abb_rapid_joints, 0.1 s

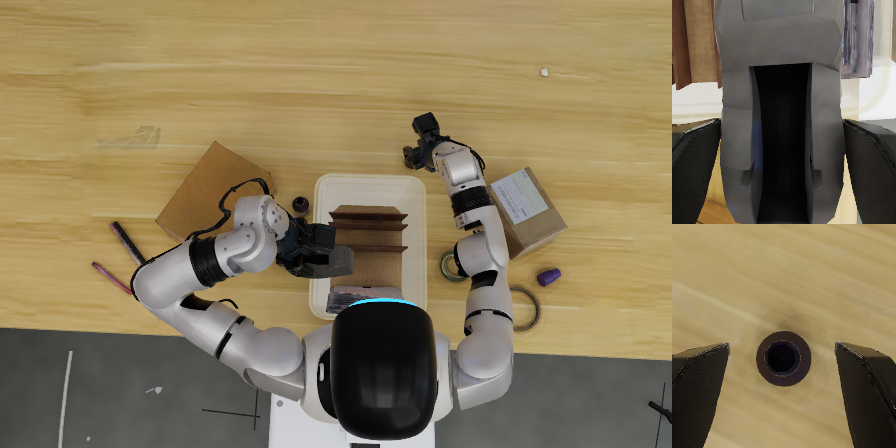R joints -64 -19 27 53 32 58 13, 446 -87 77, 54 24 -81, 41 -91 -1, 45. L joints -73 74 -41 -41 -38 75 -83, 184 105 206, -6 -38 -92, -100 5 5, 50. Camera -42 50 1091, 30 2 -95, 3 -100 -1
T_ROB_R: MoveAbsJ [-63.9,-19.3,27.3,53.1,32.1,58.4,13.1], vmax, fine, tool0;
T_ROB_R: g_MoveTo 45.0;
T_ROB_L: MoveAbsJ [-73.0,73.6,-41.3,-41.2,-38.1,74.6,-83.1], vmax, fine, tool0;
T_ROB_L: g_MoveTo 50.2;

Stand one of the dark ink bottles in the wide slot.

T_ROB_R: g_MoveTo 46.0;
T_ROB_L: MoveAbsJ [-88.3,51.7,-46.6,-34.1,-65.3,92.7,-49.3], vmax, fine, tool0;
T_ROB_L: g_MoveTo 35.0;
